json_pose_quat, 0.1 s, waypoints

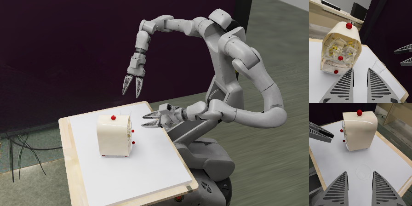R 444 -160 196, 39 41 -82, 80 -59 9, 72. L 434 63 156, 66 -60 -45, -45 -80 40, 40. Camera 816 1244 1123, -29 -77 -56, -94 35 0
{"right": {"position": [0.444, -0.160, 0.196], "rotation": [0.094, -0.846, -0.444, -0.282], "gripper": 0.072}, "left": {"position": [0.434, 0.063, 0.156], "rotation": [0.296, 0.843, -0.114, 0.434], "gripper": 0.040}}

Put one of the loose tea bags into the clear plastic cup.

{"right": {"position": [0.470, -0.148, 0.208], "rotation": [0.100, -0.825, -0.498, -0.248], "gripper": 0.066}, "left": {"position": [0.440, 0.099, 0.156], "rotation": [0.310, 0.841, -0.043, 0.442], "gripper": 0.032}}
